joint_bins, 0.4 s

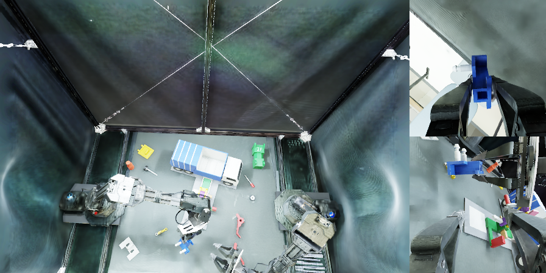R joints 53 23 25 -88 77 90, -194 -63 139, 48 86 -20, 65 -20 73, 49. L joints -5 31 -14 -30 93 -127, -156 56 128, -47 36 -81, 42 -71 -56, 23. Camera -218 11 1257, 44 -2 -90, 3 -100 3

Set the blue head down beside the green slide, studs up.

128 128 128 128 128 128 199 138 131 126 112 123 81 0
